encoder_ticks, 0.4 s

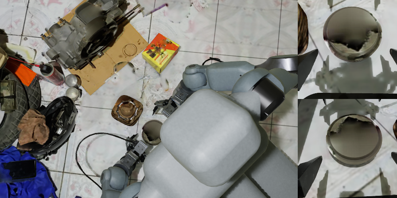R joints -71 52 -14 90 -15 3 -45, 159 -40 59, -9 67 -74, 99 14 1, 100. L joints 86 -50 4 -94 14 1 34, 144 64 56, 9 -66 -74, -99 -14 0, 100. Camera 78 116 1739, 12 -11 -99, -69 -72 0
1241,2635,1886,3067,1875,2081,1534,100,3026,1476,2093,976,2202,2056,2438,100

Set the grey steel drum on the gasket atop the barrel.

1265,2692,1863,2969,1848,2119,1556,101,2988,1423,2118,1068,2228,2024,2427,101
